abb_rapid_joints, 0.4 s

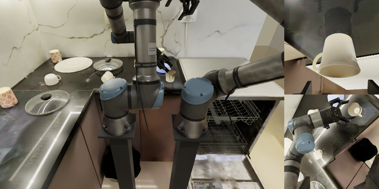R joints -43 -39 -112 -87 93 91, 251 -76 457, 33 42 -85, -59 -61 -53, 88. L joints -85 -109 -114 -76 47 -53, 450 -106 86, -28 -71 -64, 94 -35 -2, 87. Camera -560 5 579, 82 7 -57, 7 -100 -3
T_ROB_R: MoveAbsJ [-42.8,-39.1,-112.0,-87.0,92.7,90.6], vmax, fine, tool0;
T_ROB_R: g_MoveTo 87.5;
T_ROB_L: MoveAbsJ [-84.9,-109.3,-113.6,-75.5,46.7,-53.3], vmax, fine, tool0;
T_ROB_L: g_MoveTo 87.1;

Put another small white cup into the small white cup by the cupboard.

T_ROB_L: MoveAbsJ [-84.3,-109.6,-112.6,-76.5,48.1,-54.9], vmax, fine, tool0;
T_ROB_L: g_MoveTo 87.6;
